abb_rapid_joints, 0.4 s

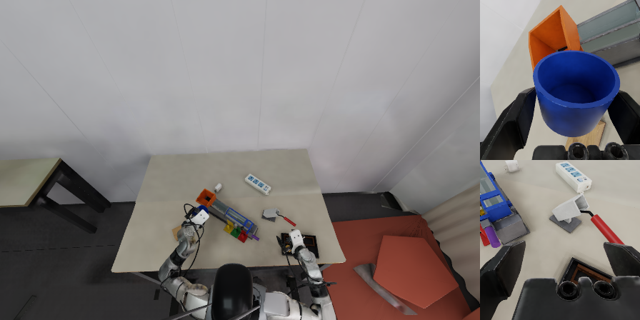R joints 9 -63 -22 -25 61 41 18, 290 -222 132, 79 38 -47, 43 -90 -1, 81. L joints -40 58 -10 -28 2 74 -43, 369 205 179, 82 -8 -56, -48 -64 -60, 66. Camera -47 -39 1093, 65 4 -76, 3 -100 -3
T_ROB_R: MoveAbsJ [9.3,-62.7,-22.3,-25.1,60.6,40.6,17.8], vmax, fine, tool0;
T_ROB_R: g_MoveTo 80.6;
T_ROB_L: MoveAbsJ [-39.9,58.0,-9.7,-28.1,2.1,74.0,-43.3], vmax, fine, tool0;
T_ROB_L: g_MoveTo 65.9;

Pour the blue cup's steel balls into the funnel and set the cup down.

T_ROB_R: g_MoveTo 80.4;
T_ROB_L: MoveAbsJ [-16.5,42.6,14.0,-35.2,-3.2,64.4,-42.2], vmax, fine, tool0;
T_ROB_L: g_MoveTo 25.1;
